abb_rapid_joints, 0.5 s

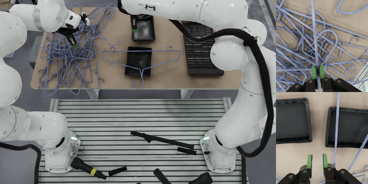R joints 18 30 28 -79 -14 105 137, 540 30 157, 0 -1 -100, -100 -1 0, 19. L joints -1 -12 -6 -137 -2 125 54, 461 349 111, -2 -3 -100, -86 -51 3, 4. Camera -192 7 945, 42 0 -91, 0 -100 0
T_ROB_R: MoveAbsJ [18.4,29.7,28.2,-78.9,-14.0,104.8,137.5], vmax, fine, tool0;
T_ROB_R: g_MoveTo 19.4;
T_ROB_L: MoveAbsJ [-1.0,-11.5,-6.2,-137.0,-2.1,125.4,53.8], vmax, fine, tool0;
T_ROB_L: g_MoveTo 4.1;

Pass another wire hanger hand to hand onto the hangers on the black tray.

T_ROB_R: MoveAbsJ [18.1,29.2,28.2,-79.4,-13.8,105.1,137.2], vmax, fine, tool0;
T_ROB_R: g_MoveTo 19.8;
T_ROB_L: MoveAbsJ [-3.8,-11.4,-4.6,-136.0,-2.6,123.1,73.7], vmax, fine, tool0;
T_ROB_L: g_MoveTo 0.0;
